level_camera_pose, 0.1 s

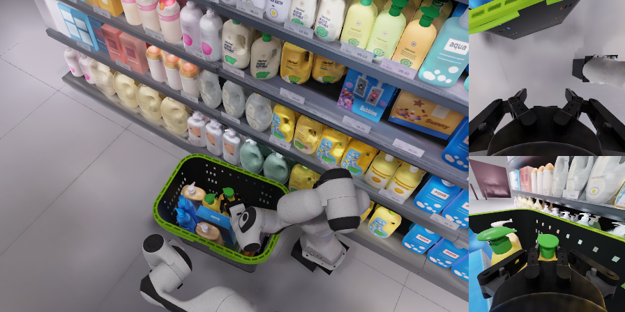R -22 1626 859, -28 33 90, 94 -8 32, 31. L -253 1547 455, 3 100 -5, 74 -5 -67, 85. Camera 1991, 0 83 55, 100 0 0
R494907465472533590594492532031 L437887364503600495574495433085

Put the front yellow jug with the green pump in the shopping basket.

R497908466473532591595491531017
